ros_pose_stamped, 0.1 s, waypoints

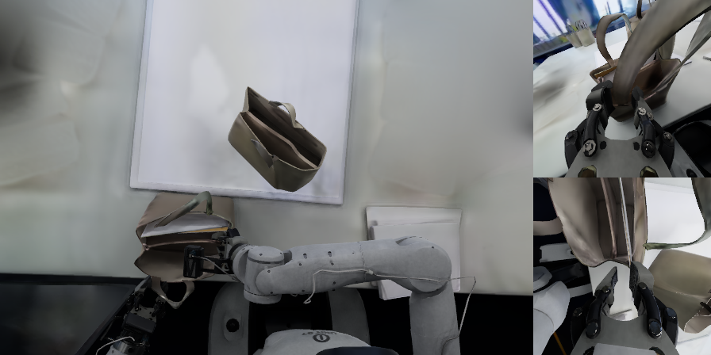R 318 213 291, 22 41 -89, 98 -7 21, 20. L 218 375 252, 92 -38 -9, -39 -89 -24, 30. Camera 394 149 1598, 6 -4 -100, -1 -100 4
right_pose: {position: {x: 0.3181, y: 0.2135, z: 0.2905}, orientation: {x: -0.695, y: -0.678, z: -0.227, w: 0.074}}
right_gripper: {position: 0.0195}
left_pose: {position: {x: 0.2177, y: 0.3748, z: 0.2516}, orientation: {x: 0.701, y: -0.230, z: 0.673, w: 0.051}}
left_gripper: {position: 0.0303}

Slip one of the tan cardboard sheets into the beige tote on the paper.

right_pose: {position: {x: 0.3211, y: 0.2159, z: 0.2834}, orientation: {x: -0.683, y: -0.690, z: -0.227, w: 0.072}}
right_gripper: {position: 0.0200}
left_pose: {position: {x: 0.2177, y: 0.3744, z: 0.2513}, orientation: {x: 0.699, y: -0.234, z: 0.674, w: 0.051}}
left_gripper: {position: 0.0000}
